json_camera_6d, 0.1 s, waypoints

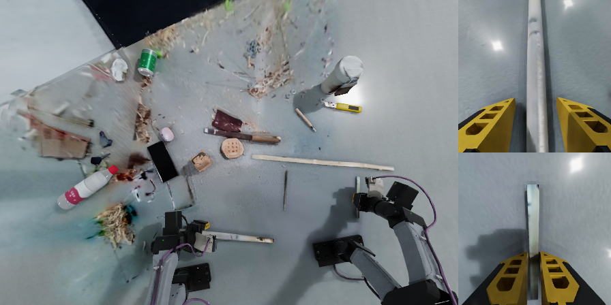R 529 183 888, 0 -8 100, 100 9 0, 12. L -91 325 864, 57 16 81, -10 99 -12, 54. Camera 913, 1 -11 -99
{"right": {"position": [0.529, 0.183, 0.888], "rotation": [0.089, -0.993, -0.075, 0.996, 0.089, 0.002], "gripper": 0.012}, "left": {"position": [-0.091, 0.325, 0.864], "rotation": [0.816, 0.010, -0.579, -0.098, 0.988, -0.122], "gripper": 0.054}}

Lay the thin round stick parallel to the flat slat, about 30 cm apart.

{"right": {"position": [0.530, 0.183, 0.888], "rotation": [0.087, -0.993, -0.080, 0.996, 0.088, -0.001], "gripper": 0.051}, "left": {"position": [-0.090, 0.324, 0.863], "rotation": [0.817, 0.017, -0.576, -0.104, 0.988, -0.118], "gripper": 0.000}}
